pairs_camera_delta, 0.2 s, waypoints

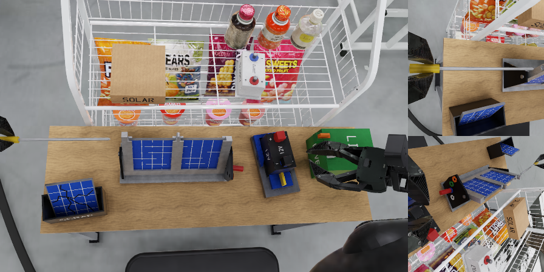R 249 53 824, -81 -11 57, 37 -86 36, 30. L -425 7 785, 30 29 91, 5 95 -32, 13. Camera 854, 14 -32 -94

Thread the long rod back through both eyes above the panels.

R: position x=+0 y=+0 z=+0 | L: position x=+7 y=-2 z=+1 rotation rx=+0.1 ry=+0.1 rz=+0.1 grip=-13
